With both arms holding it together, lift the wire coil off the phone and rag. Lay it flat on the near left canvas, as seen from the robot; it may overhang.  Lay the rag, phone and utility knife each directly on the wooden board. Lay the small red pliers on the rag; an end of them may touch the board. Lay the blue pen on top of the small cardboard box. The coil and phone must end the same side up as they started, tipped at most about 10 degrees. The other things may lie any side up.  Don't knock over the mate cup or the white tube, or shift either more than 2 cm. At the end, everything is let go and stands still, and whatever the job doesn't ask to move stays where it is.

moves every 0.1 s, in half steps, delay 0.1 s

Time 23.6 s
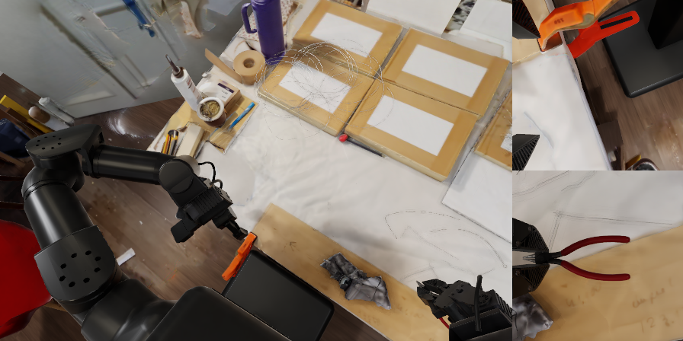C569 R579714231489598514421500438014e585612153 L444724283510600499436507577103e369622292

L365508552498438511500
L366508556498438511500
L379506550498442511500
L390506544497448509500
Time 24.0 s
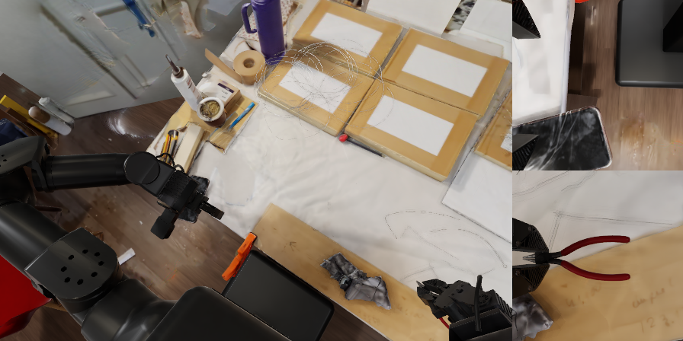C569 R579714231489598514421500438014e585612153 L420726294503600501410503543103e357611279

L423504529497464507500e488462479
L446504520499476506500e496470491
L471504500498490504500
L487502495
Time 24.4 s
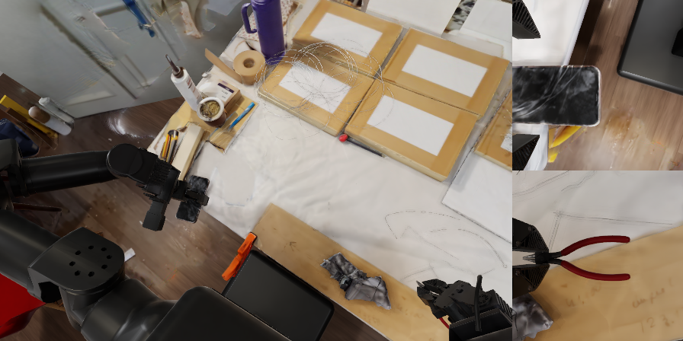C569 R579714231489598514421500438014e585612153 L408726299500600500403500526103e354606275

L501500497
hold
hold
R485500503 L499508498500500500491
R472500505500496500490 L497514499500500500491
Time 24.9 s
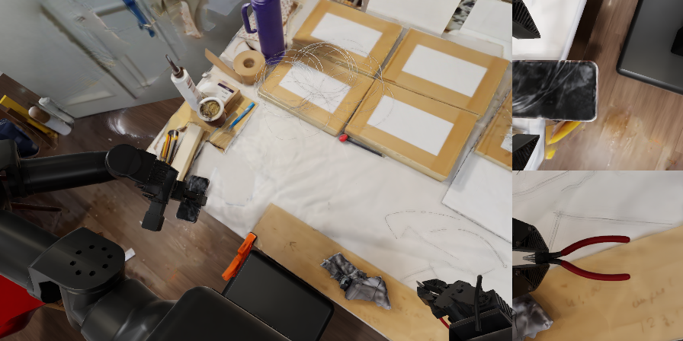C569 R579715231489599514421500439014e585612154 L408727299500600500403500526102e354606275

R437498514500490500490 L494526499498500501492
R412498520500488500490 L494532499
R384498526501484502490 L496528498
R374498526501484502490 L498518497
